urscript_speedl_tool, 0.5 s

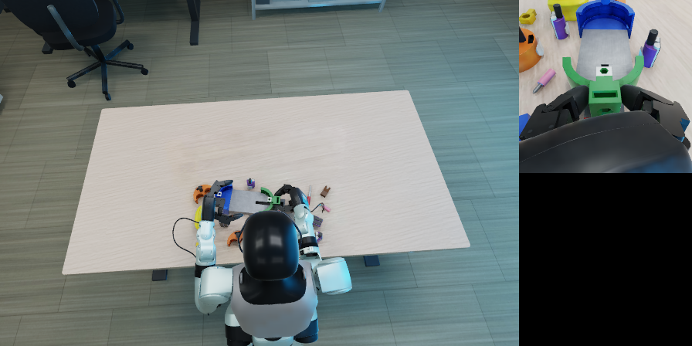R 43 1043 443, -85 51 11, 12 -2 99, 31, tips -12 62 127, -11 101 125, -47 42 56. L -95 881 384, 94 5 34, -29 -40 87, 94, tips 19 25 124, 20 135 130, 46 40 54. Camera 1105, -2 88 47, 100 2 0

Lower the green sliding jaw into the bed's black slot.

speedl(in_tool([-0.003, 0.000, -0.004, -0.01, -0.01, 0.01]), a=5) # right
rq_move(255) # right
set_thumb([0.000, 0.000, 0.000]) # right
set_index([0.000, 0.000, 0.000]) # right
set_middle([0.000, 0.000, 0.000]) # right
speedl(in_tool([0.000, 0.000, 0.000, 0.00, 0.00, 0.00]), a=5) # left
rq_move(0) # left
set_thumb([0.000, 0.000, 0.000]) # left
set_index([0.000, 0.000, 0.000]) # left
set_middle([0.000, 0.000, 0.000]) # left
